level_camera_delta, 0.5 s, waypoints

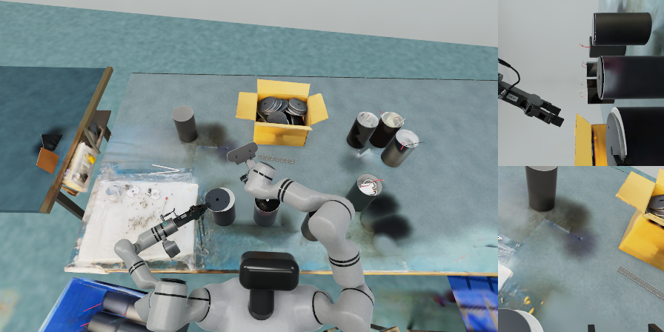R 30 915 535, -4 85 53, 90 -20 39, 63. L -145 1015 446, 84 0 54, -1 100 1, 3. Camera 1189, 1 85 53, 100 -2 0

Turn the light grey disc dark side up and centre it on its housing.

R500500500500500500501 L502505495500501499514
